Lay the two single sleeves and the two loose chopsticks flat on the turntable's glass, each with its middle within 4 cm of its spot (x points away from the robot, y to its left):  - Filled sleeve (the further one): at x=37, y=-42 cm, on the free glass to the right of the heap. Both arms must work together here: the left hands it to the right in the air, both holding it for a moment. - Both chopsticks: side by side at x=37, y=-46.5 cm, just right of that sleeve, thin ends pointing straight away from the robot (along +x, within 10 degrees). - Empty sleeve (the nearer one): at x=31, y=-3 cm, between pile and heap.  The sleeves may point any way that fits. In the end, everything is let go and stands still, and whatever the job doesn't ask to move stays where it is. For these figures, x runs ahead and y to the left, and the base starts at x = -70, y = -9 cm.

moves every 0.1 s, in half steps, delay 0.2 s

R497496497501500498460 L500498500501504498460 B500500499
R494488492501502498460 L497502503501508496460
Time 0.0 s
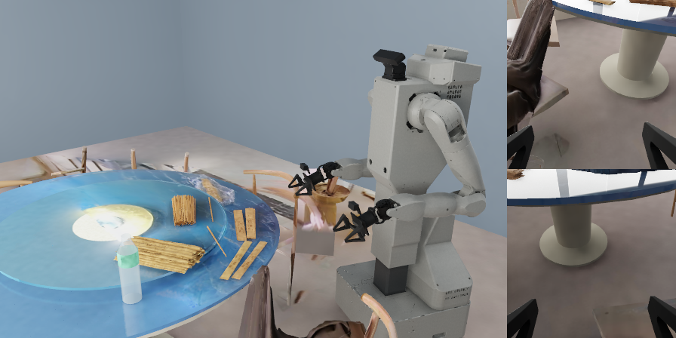C521 R543734781412538470467498594089e695719828 L582732663413538468466501594089e730720721 E500538

R485478487501504496460 L495494503503516492465
R477464482499506496471 L493490502504524489486
R469454473500508494487 L490478499503532486500
R468448470501508492500e446526467 L488474498501536485500
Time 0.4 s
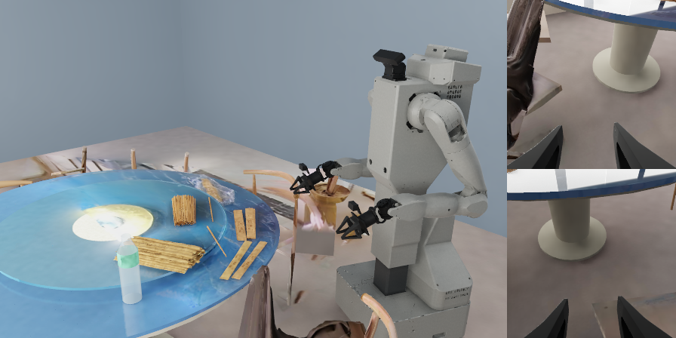C521 R542733780414543472469498595029e692721826 L582732664413544479476500597039e730720714 E500538

R467446468501508492500e437526468 L487474496498536482500
R464446469503508492500 L487476494498536482500
R463448473503508492500 L487474496497538484500
R464446469501508492500 L487474494495538484500e480466346
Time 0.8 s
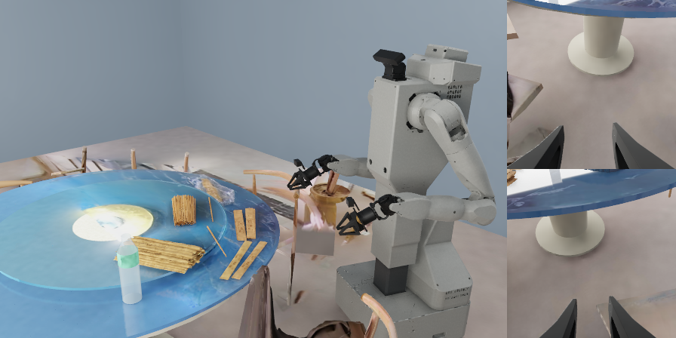C521 R537726776417551479474499597025e683725818 L580727665415553501501499600039e729719693 E500538

R468446464501506492500 L487476494494538481500e475454337
R468448462501504492500e337506652 L487476494494542479500e466442330
R475456454501490490500e307496709 L488474492493544477500e456432323
R478462453508482488500e279486730 L487470489491548478500e448420316
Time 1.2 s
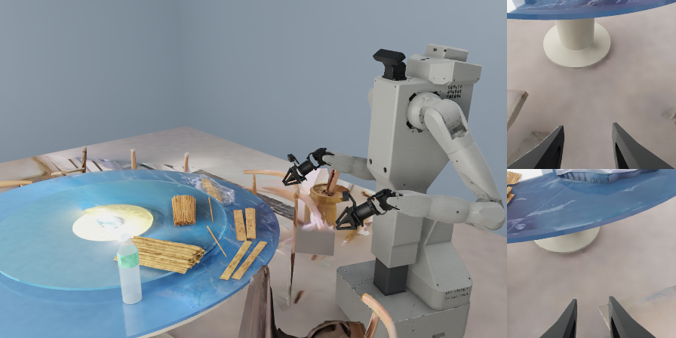C521 R532719768419556481478502598025e671727815 L579722666422560519523499597039e726713670 E500538

R477464435511468485500e253464731 L487470489487550477500e439404313
R480464409512454483500e226440726 L487470487486552474500e428386311
R484472396515442480500e207414720 L486468485484556473500e418372312
R484478391520434479500e193392709 L484466480481558475500e408360317
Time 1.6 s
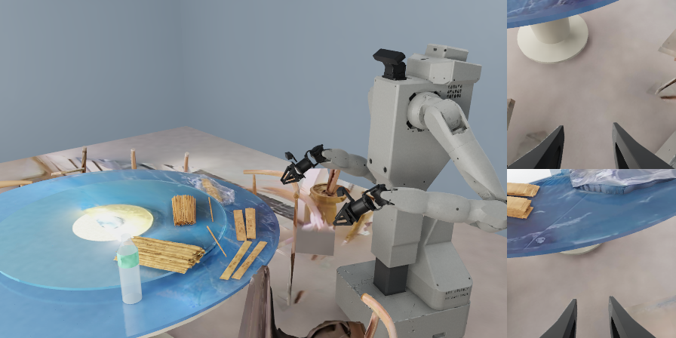C521 R530715762422557474472504596025e655727829 L577718667433567532543499590039e719704649 E500538

R486482385522428480500e184368693 L481464475479560474500e399352329
R485484383524422479500e178348672 L480460470477562475500e392352343
R482486384528420480500e177328651 L478460465474562477500e385360364
R479488387530418480500e179310626 L477460463470564475500e380370381
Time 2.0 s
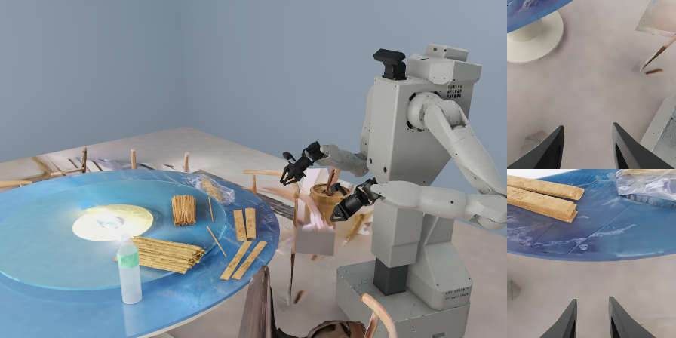C521 R530712750429560462456505589025e637723841 L576715669446573542560499580039e711693634 E500538

R477490387532414481500e183292602 L474462459468568477500e371382400
R476490384532410481500e186276580 L470464456464572475500e364394414
R472492383534408482500e187260557 L465466452461576476500e355406428
R469490380535404482500e189244535 L460470449458580475500e347416440
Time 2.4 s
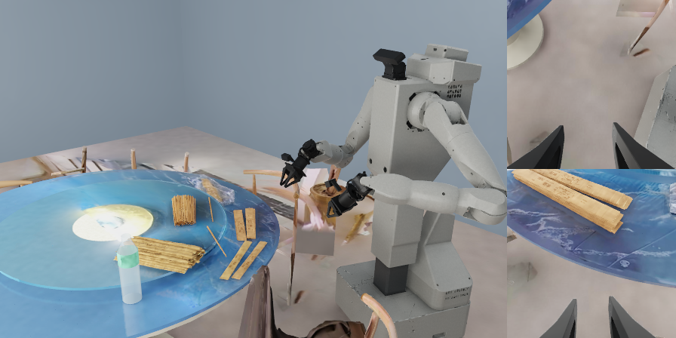C521 R530710737441563449437504578025e616715849 L573712671459578547575499566039e701684623 E500538

R466490377537400483500e193230511 L457474447455584476500e339422450
R461488373539396484500e196220486 L451476445451588477500e333426457
R456486367542392487500e200206462 L448478442448592478500e329428463
R451484363544388487500e204192438 L444480441443594481500e326428471
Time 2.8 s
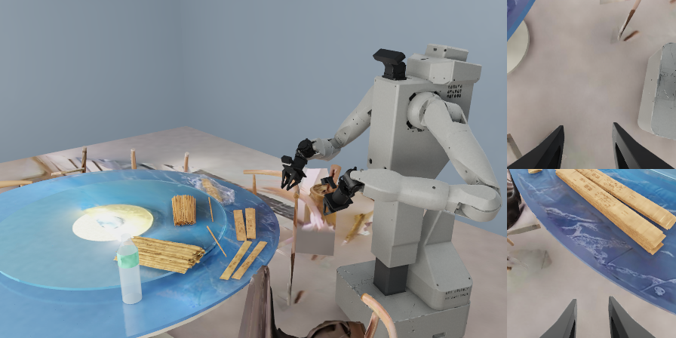C521 R531709724454566440422503563025e599706851 L571711671471583548586501551039e691680619 E500538

R448482360546384488500e211176413 L440482440441598482500e324428477
R441478356549378491500e216160385 L436484440437600485500e325426481
R437480380549390493500e240170396 L443484443444588485500e346428482
R432476376550384496500e249158369 L441484444442588489500e351426486
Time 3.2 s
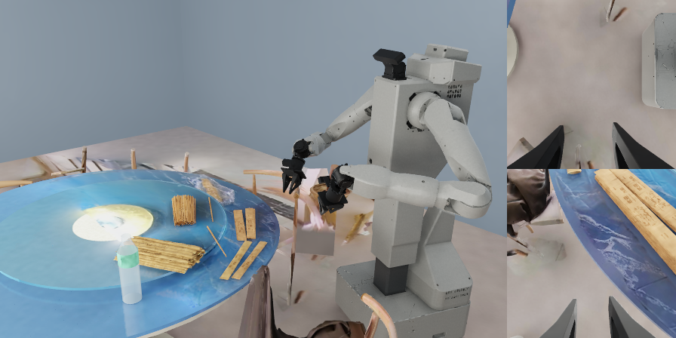C521 R533708712468568434412503547025e585697848 L568711669483588545595502531039e681676617 E500538

R427474372553380499500e259150343 L438484441442590491500e354426489
R426472393551390500500e283166353 L445484444449576494500e375426488
R423470392552388503500e298170335 L446484448451570496500e387428490
R419466397552390507500e316180324 L449484451456562498500e402432490
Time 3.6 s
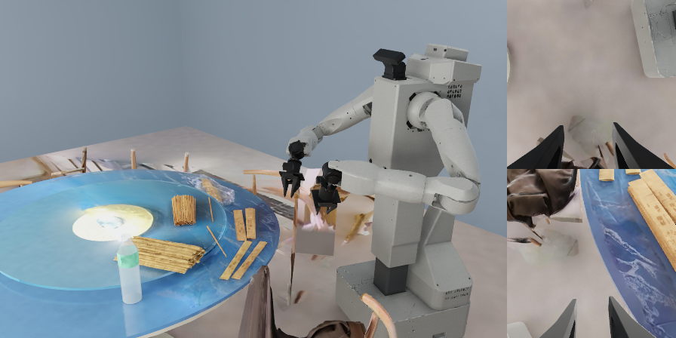C521 R534708702482570431405504529025e572687842 L564711668495593536600503507039e670671616 E500538

R414466406552392509500e335194318 L453484457462554500500e417436491
R412464424549402510500e356220331 L460484463470540501500e436442491
R411462432549408512500e375240333 L466486470478528501500e453450490
R412460443545414515500e394262340 L474488477485518501500e469460492
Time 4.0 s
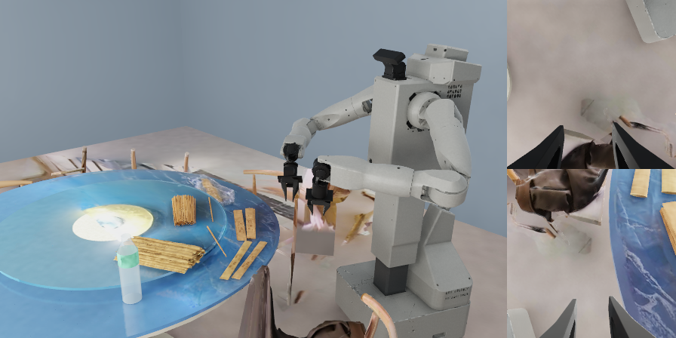C521 R534708690498573432400505508025e561673832 L560710665504598521598501480039e659664615 E500538

R415460452544422515500e413290350 L480490483491508503500
R418458462541432516500e430318363 L487494487
R426458469535442516500e447348377 L494506492497502501500
R436460476529454514500e462380399 L498510493e496480492
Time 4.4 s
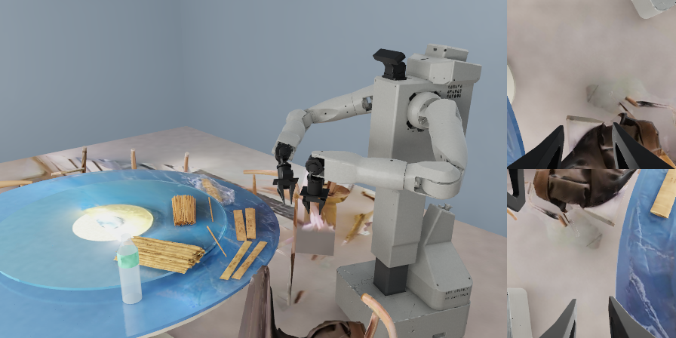C521 R532708684510577437401504489025e553661823 L556708663504599514596500472039e654658614 E500538

R449462476523464514500e476412416 L498510493e495476490
R462468475513476511500e488448435 L495496490
R484478473504488508500 L491492490
R507500485 L501510496
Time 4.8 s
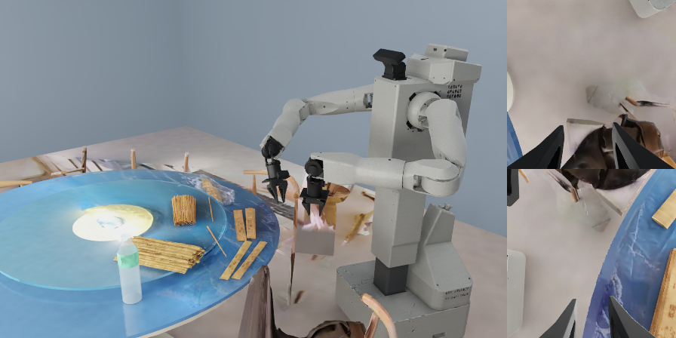C521 R522702680519587454406501465025e548646809 L555708664504599514595501470039e653656613 E500538

R506516502 L509518499e499490496
R499510504 L504512499e499490496
R497506501 L497496497
R497506501 L492494497
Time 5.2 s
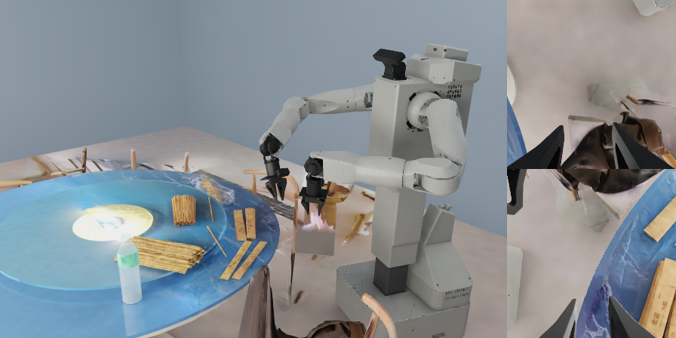C521 R524701678520586454407501462025e547644805 L556710663505599513595499470039e653655613 E500538

R499506502 L499506502
R499504502 L503512503
L504510501
L502504501
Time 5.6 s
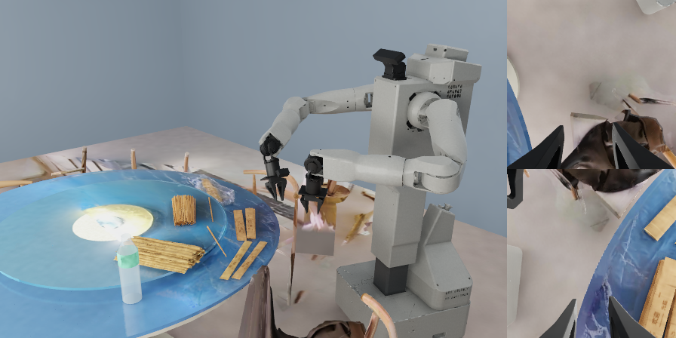C521 R523702678520586454407501462025e547644805 L555708662503599513595501470039e653654613 E500538

R500504500
R501504498 L500504500
R501504498 L500504500
R500504500 L499504502
R500504500 L499504502
R500504500 L499504502
R501504498
R500504500
hold
hold
R500504500 L500504500
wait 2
R500504500
R500504500 L500504500
hold
L500504500
R500504500 L500504500
R500504500 B505500500
R500504500 B510500500
B515500500
B518500500
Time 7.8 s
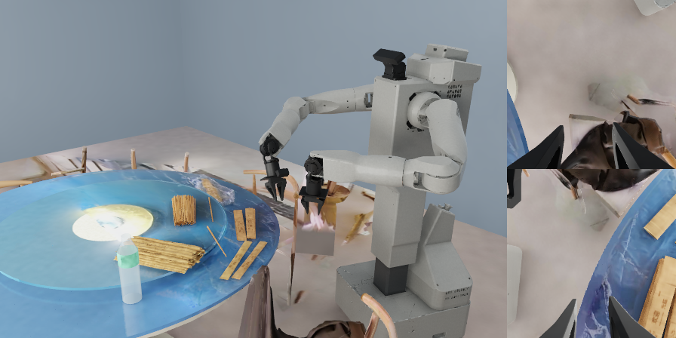C521 R523702678520587454407501462025e547644805 L555708663504599513595500470039e653654612 E500538

L500504500 B520500500
R500504500 B520500500
B520500500
L500504500 B520500500
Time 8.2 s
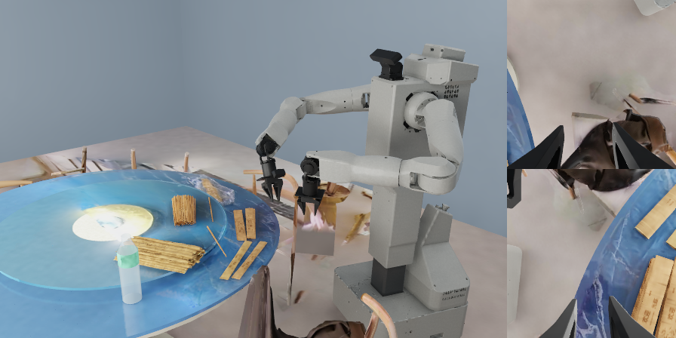C521 R519702677520587454407501462025e543644804 L551708661504599513595500470039e649654611 E500538

R500504500 B520500500
R500504500 B520500500
B520500499
B520500499
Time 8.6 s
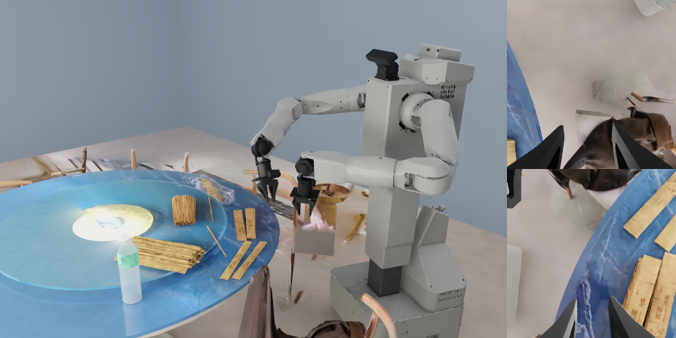C521 R514702675520587454407501462025e539644802 L547708660504599513595500470039e644654610 E500538

R500504500 B519500500
R500504500 L500504500 B519500500
R501504498 B519500500
R500504500 B520500500
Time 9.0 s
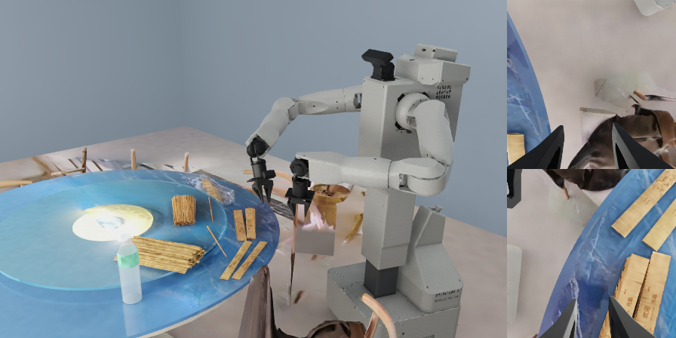C521 R509702674519587454407501462025e534644801 L542708658504599513595500470039e639654608 E500538

B520500500
B520500500
R500504500 L500504500 B520500500
R500504500 B520500500
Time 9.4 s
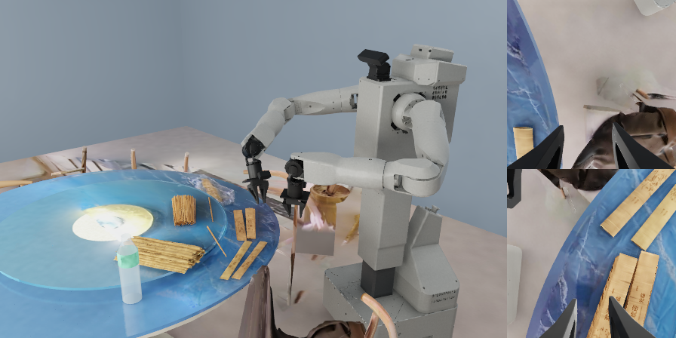C521 R505702672519587454407501462025e529644799 L537708656504599513595500470039e635654606 E500538

B520500500
R500504500 L500504500 B520500500
R500504500 L501504498 B520500500
R500504500 L501504498 B520500500
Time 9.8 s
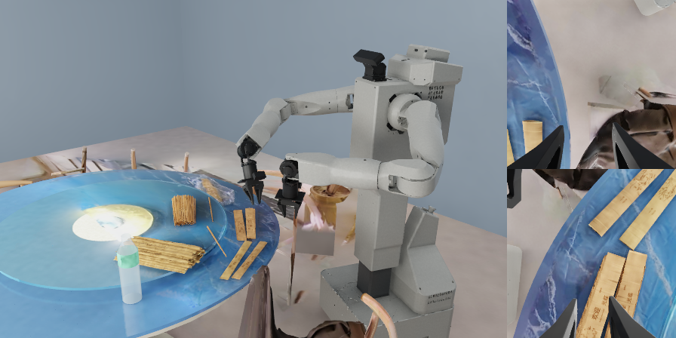C521 R500702670519587454407501462025e524644798 L532708655504599513595500470039e630654605 E500538

R500504500 B520500500
R503504499 B520500500
R501504498 B519500500
L500504500 B519500500
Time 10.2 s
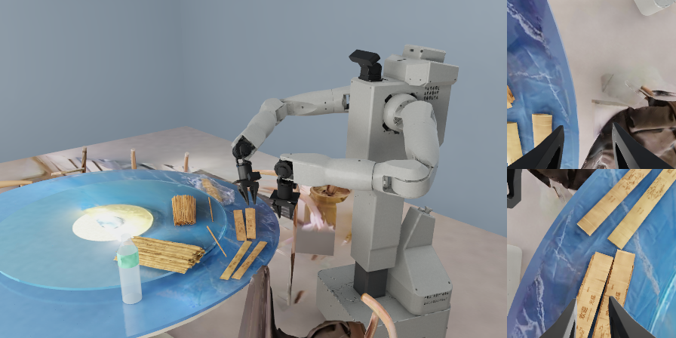C521 R495702669519587454407501462025e519644796 L527708653504599513595500470039e625654603 E500538

B519500500
R499504502 B520500500
R499504502 L500504500 B520500500
B520500500
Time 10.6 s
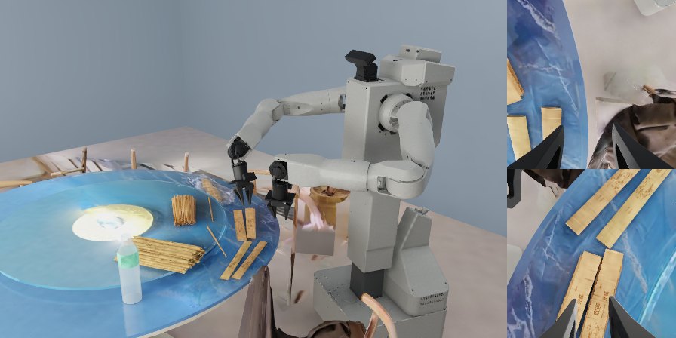C521 R491702667519587454407501462025e515644794 L523708652504599513595500470039e620654602 E500538

R503504499 L500504500 B520500500
B520500500
L500504500 B520500500
L500504500 B520500500
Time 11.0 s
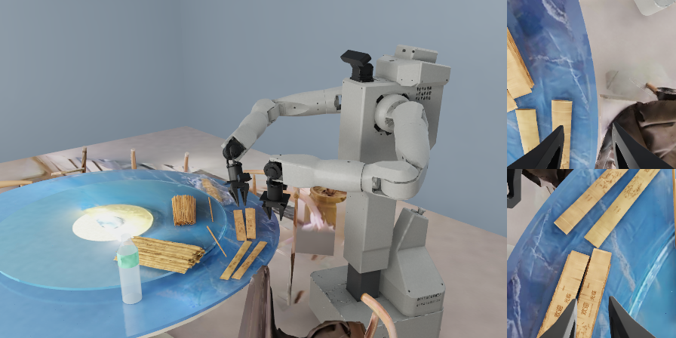C521 R486702666519587454407501462025e510644793 L518708650504599513595500470039e616654600 E500538

L500504500 B520500500
B520500500
L500504500 B520500500
L500504500 B520500500
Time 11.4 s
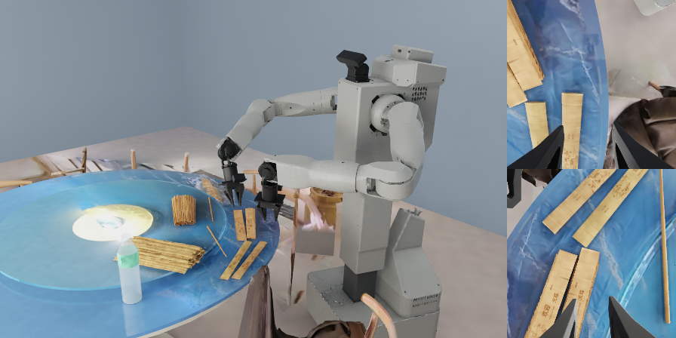C521 R481702664519587454407501462025e505644791 L513708648504599513595500470039e611654598 E500538

L500504500 B520500500
L500504500 B519500500
B519500500
L500504500 B519500500
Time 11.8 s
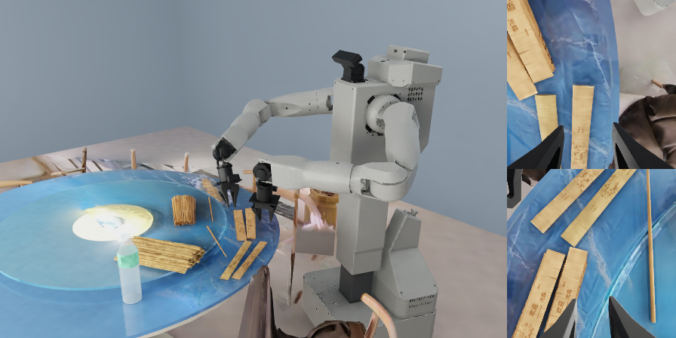C521 R476702662519587454407501462025e501644790 L509708647504599513595500470039e606654597 E500538

L502504501 B520500500
B520500500
R500504500 L500504500 B520500500
R498504499 B520500500
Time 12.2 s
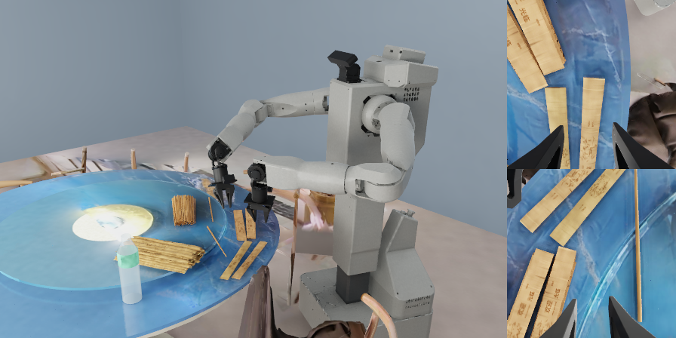C521 R472702661520587454407501462025e496644788 L504708645504599513595500470039e601654595 E500538

B520500500
R500504500 L500504500 B520500500
R499504502 B520500500
R500504500 B520500500
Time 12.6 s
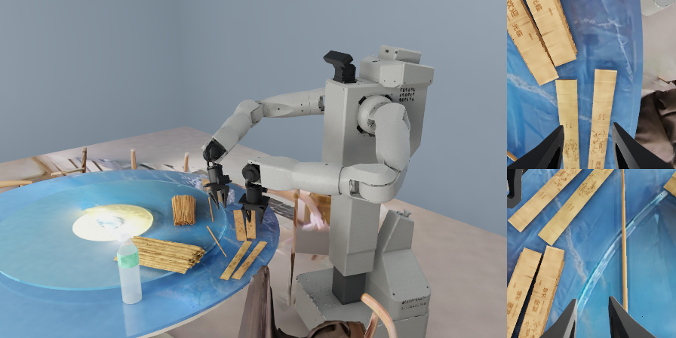C521 R467702659520587454407501462025e491644786 L499708644504599513595500470039e597654594 E500538

B520500500
L500504500 B519500500
R500504500 L500504500 B519500500
R499504502 L500504500 B514500500
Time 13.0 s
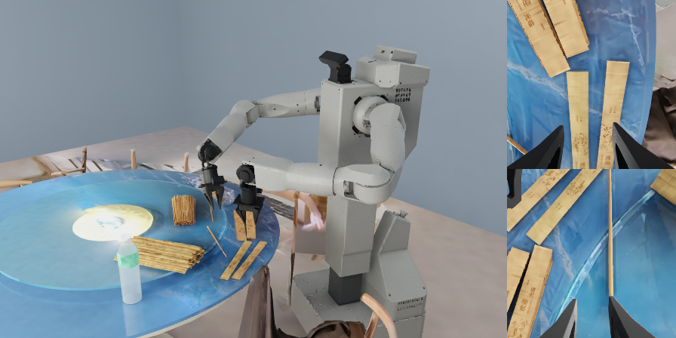C521 R462702658520587454407501462025e486644785 L494708642504599513595500470039e592654592 E500538

R500504500 B510500500
L500504500 B505500500
L500504500
hold
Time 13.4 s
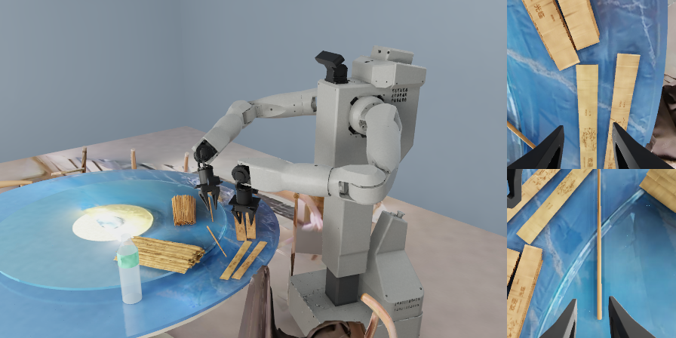C521 R458702656520587454407501462025e483644784 L491708641504599513595500470039e588654591 E500538

R500504500 L500504500
R498508499 L500508500
R497512497504500501500 L499514497
R495526496509502503500 L497530495
R496536492513500506500e506518470 L497540491
R499538489515498507500e508522465 L501552492e497504501
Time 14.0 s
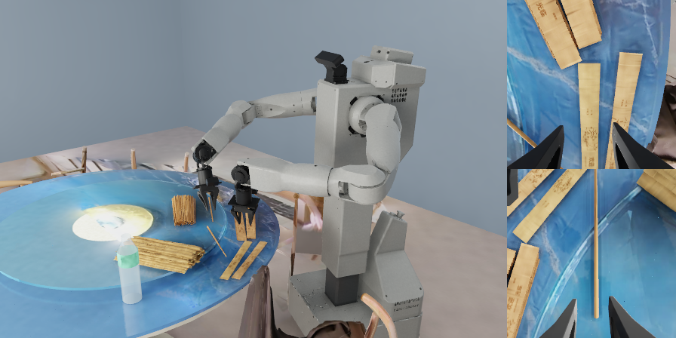C521 R457704657518588456407501464025e483644782 L490709640503599514596501471039e588654591 E500538

R501542490513500504500 L503552492e497504501
R504542493512500502500 L500540494
R503530497508500501500 L493518496
R501522496506500502500 L496520501
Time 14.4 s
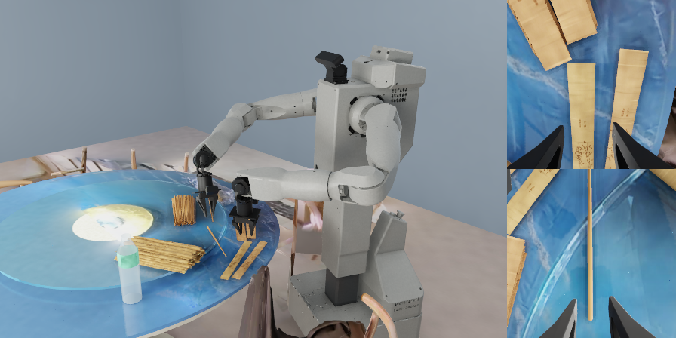C521 R456709655514592463407500463025e484646777 L491719638505599513596499471039e589655591 E500538

R501520498506500502500e506524489 L500524500
R499520497e508526490 L500526500
R505526497504500499500 L501524498
R504526499 L500522500501500498500
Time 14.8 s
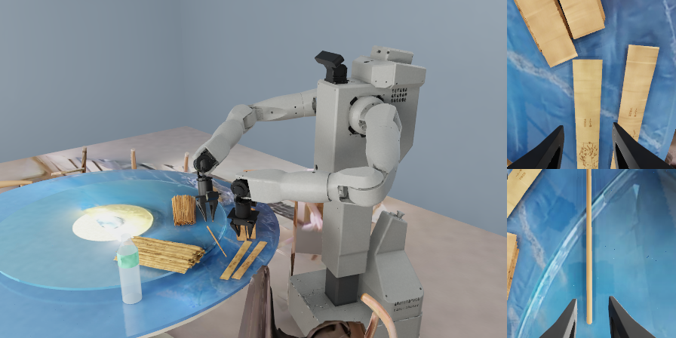C521 R455713655513594467407500463025e484647774 L490721638504599514596500471039e588656591 E500538

R503518499504500501500 L500520500e496498501
R501518498 L500522500e496498501
R501514498e506520496 L500512500
R502512501e505518497 L494500500
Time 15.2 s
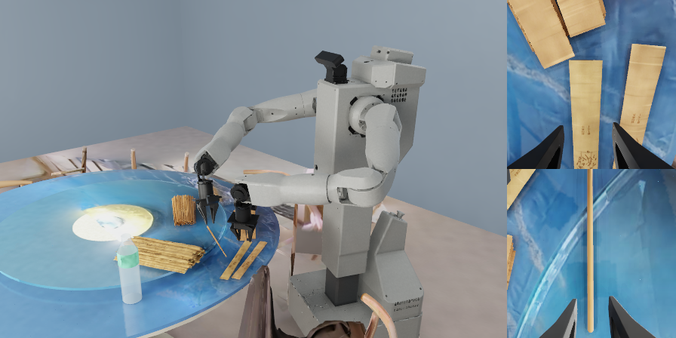C521 R456716655513594470407500463025e485649773 L491725638505599514596499472039e588656592 E500538

R506512502 L496500501
R504508501 L497502501
R502504501 L497504501
R500504500 L497504501
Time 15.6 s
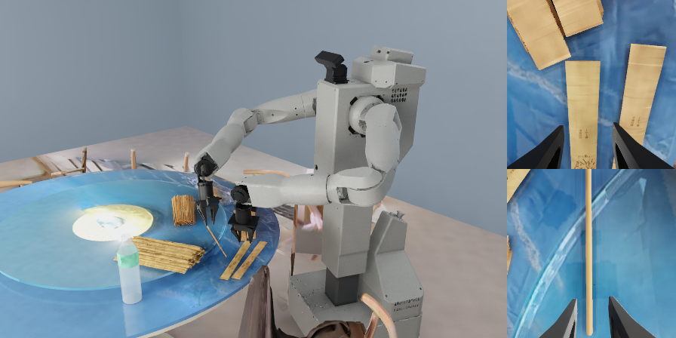C521 R456717655512595470407500463025e485650772 L490726637505599514596499471039e588656591 E500538

R500504500 L499504502
R502504501
R500504500
R500504500
hold
R500504500
R500504500 L500504500
R500504500
hold
R500504500
L500504500
L500504500
R500504500 L500504500
R500504500
R500504500
R500504500
R500504500
hold
R500504500 L500504500
R500504500
hold
R500510500 L498510499
R502516501 L496516501
R502516501 L497514501
R502518501 L497514501
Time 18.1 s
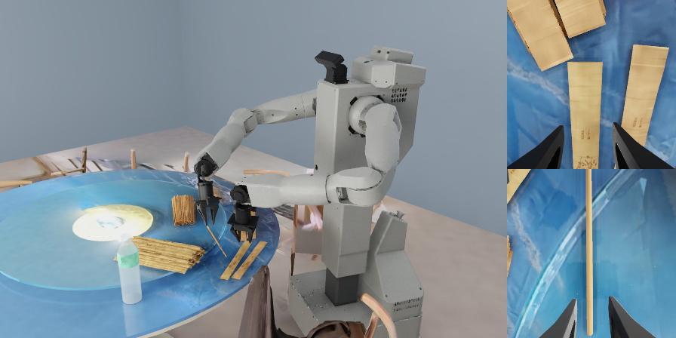C521 R456717655512595470407500463025e486651772 L489726638504599514596500472039e587656592 E500538

R502520501 L497520501
R500516500 L500518500
R503518499 L500518500
R503518499e508526496 L500520500
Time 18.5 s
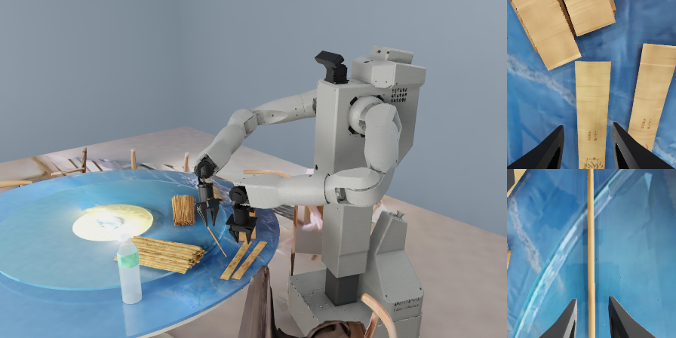C521 R456719655513595470407501464025e486652772 L488727638504599514596500472039e587656592 E500538

R500516500e507526498 L500518500
R506520502 L502518501
R504520501 L503520499
R500516500 L503520499
